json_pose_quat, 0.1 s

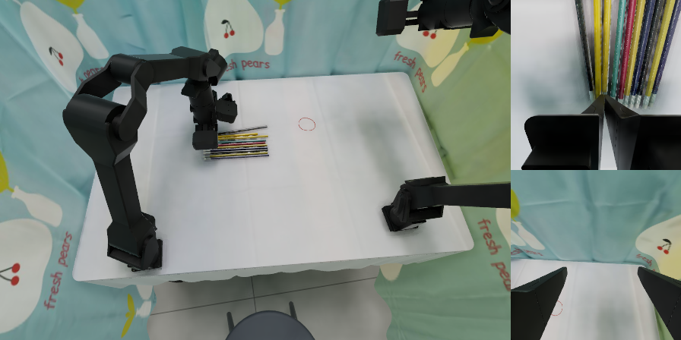R 350 -314 303, 79 -2 -62, -2 -100 0, 86. L 314 145 24, -4 3 -100, -100 6 4, 0. Camera -125 73 634, 45 -7 -89, -15 -99 0
{"right": {"position": [0.350, -0.314, 0.303], "rotation": [0.005, 0.900, -0.007, 0.436], "gripper": 0.086}, "left": {"position": [0.314, 0.145, 0.024], "rotation": [0.007, 0.684, -0.729, -0.024], "gripper": 0.000}}

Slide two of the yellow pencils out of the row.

{"left": {"position": [0.310, 0.133, 0.019], "rotation": [0.007, 0.686, -0.727, -0.023]}}
